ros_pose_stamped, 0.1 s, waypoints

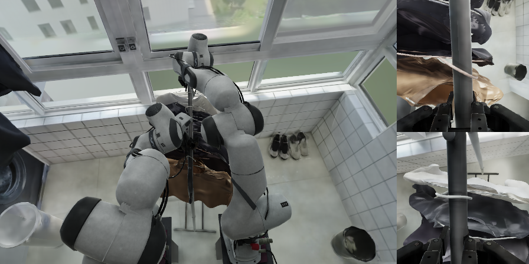R 734 -11 1292, -1 17 -99, -4 -98 -17, 24. L 340 -12 1309, -3 -37 -93, -2 -93 37, 23. Camera -142 -19 2300, 50 -3 -86, -6 -100 0
right_pose: {position: {x: 0.7338, y: -0.0115, z: 1.2920}, orientation: {x: -0.996, y: 0.018, z: 0.007, w: 0.086}}
right_gripper: {position: 0.0238}
left_pose: {position: {x: 0.3401, y: -0.0124, z: 1.3087}, orientation: {x: 0.982, y: -0.011, z: -0.012, w: 0.187}}
left_gripper: {position: 0.0233}

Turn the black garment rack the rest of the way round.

right_pose: {position: {x: 0.7364, y: -0.0097, z: 1.3256}, orientation: {x: -0.996, y: 0.010, z: 0.000, w: 0.085}}
right_gripper: {position: 0.0000}
left_pose: {position: {x: 0.3433, y: -0.0161, z: 1.3423}, orientation: {x: 0.982, y: -0.007, z: -0.002, w: 0.190}}
left_gripper: {position: 0.0002}
